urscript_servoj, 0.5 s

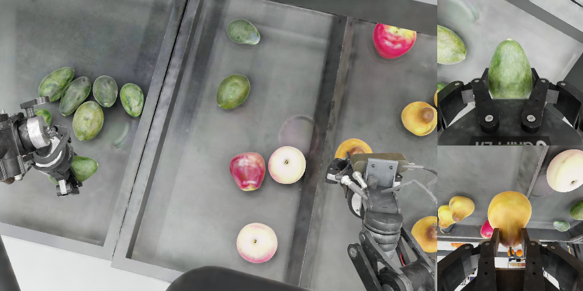R joints 26 -8 47 78 -120 36 -35, 464 -146 189, 64 12 -76, -19 98 -1, 34. L joints -62 39 36 -61 -65 10 24, 292 395 95, 4 -7 -100, -86 -50 0, 58. Camera 93 17 1297, 27 9 -96, 30 -95 0
servoj([0.4460, -0.1417, 0.8257, 1.3631, -2.0983, 0.6341, -0.6165]) # right
rq_move(156) # right
servoj([-1.0756, 0.6769, 0.6318, -1.0681, -1.1278, 0.1831, 0.4127]) # left
rq_move(87) # left

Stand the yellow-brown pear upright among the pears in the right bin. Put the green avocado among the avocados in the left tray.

servoj([0.5219, -0.0774, 0.8059, 0.9831, -2.1748, 0.4459, -0.4097]) # right
rq_move(171) # right
servoj([-0.9288, 0.5489, 0.6095, -0.8214, -1.1637, 0.1051, 0.4471]) # left
rq_move(102) # left
